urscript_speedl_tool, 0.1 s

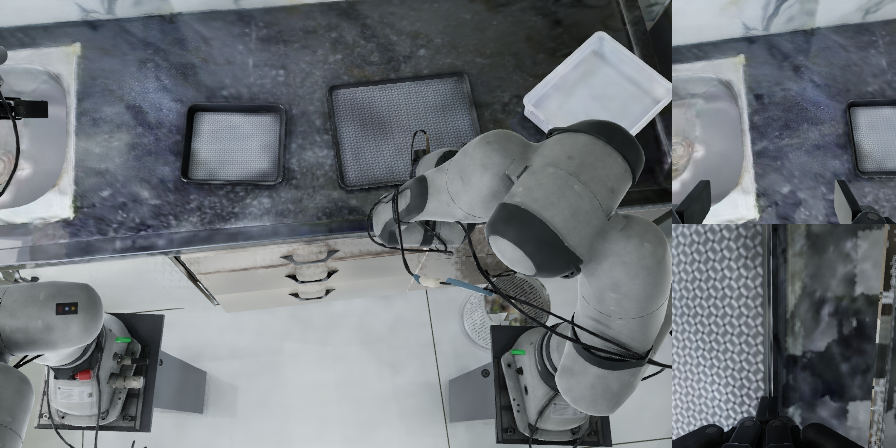R 199 1303 544, -4 94 34, 12 34 -93, 3. L -525 920 513, 3 87 49, 100 0 -5, 89. Camera 1326, 1 95 32, 100 -1 0

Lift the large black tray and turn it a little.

speedl(in_tool([0.000, 0.000, 0.000, 0.00, 0.00, 0.00]), a=5) # right
rq_move(255) # right
speedl(in_tool([0.000, 0.000, 0.000, 0.00, 0.00, 0.00]), a=5) # left
rq_move(1) # left
